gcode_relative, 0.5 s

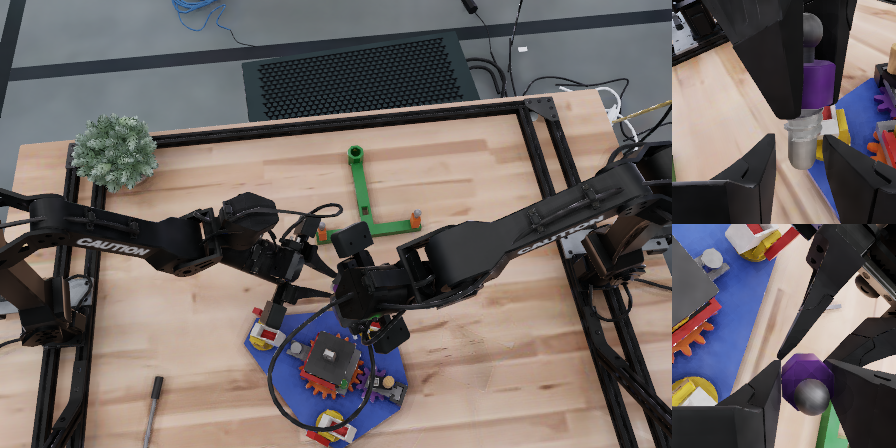R -18 -14 140, 27 53 -80, 84 27 47, 24. L -5 1 113, -32 -84 -43, -87 44 -22, 23. Camera -247 8 884, 41 -3 -91, -10 -99 -2

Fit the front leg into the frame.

T1 G91 G1 X23.3 Y-3.4 Z-1.1 A-0.3 B3.4 C-7.5 S12.7
T2 G91 G1 X21.7 Y43.0 Z28.2 A0.1 B0.4 C3.7 S22.7
